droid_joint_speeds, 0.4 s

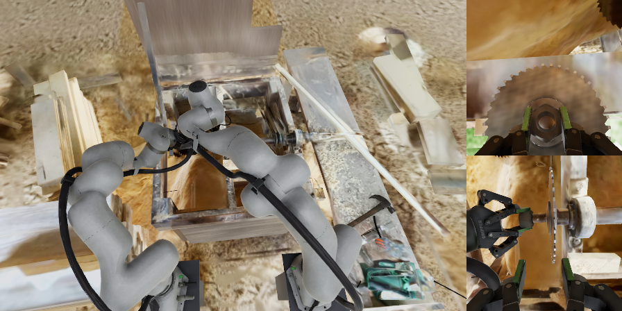R joints 49 42 -22 -74 15 115 26, 624 104 173, 4 0 -100, 4 -100 0, 50. L joints 39 60 -46 -101 -17 142 -66, 651 148 10, 3 -76 -65, 100 4 0, 38. Camera -89 15 1230, 49 -3 -87, -7 -100 -1

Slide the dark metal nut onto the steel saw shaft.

[0.00, 0.00, 0.00, 0.00, 0.00, 0.00, 0.00, 0.44, -0.05, 0.01, -0.01, 0.00, 0.00, 0.04, -0.03, 1.00]
